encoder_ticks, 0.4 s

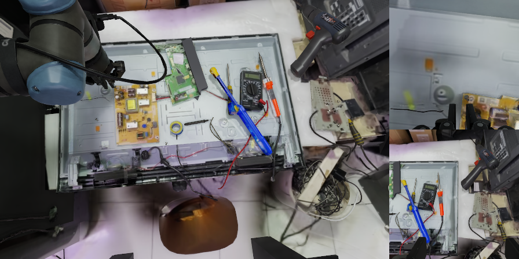R joints -72 -54 -110 -78 83 15, 378 -360 469, 50 0 -87, 1 -100 0, 87. L joints -87 -115 -98 -58 91 -3, 609 209 107, 0 0 -100, 11 -99 0, 15. Camera 316 25 708, 23 -7 -97, -10 -99 5
1231,1430,796,1159,2988,2223,87,1064,743,930,1383,3079,2012,15

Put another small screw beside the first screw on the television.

1231,1430,796,1159,2988,2223,87,1055,722,944,1390,3079,1993,15
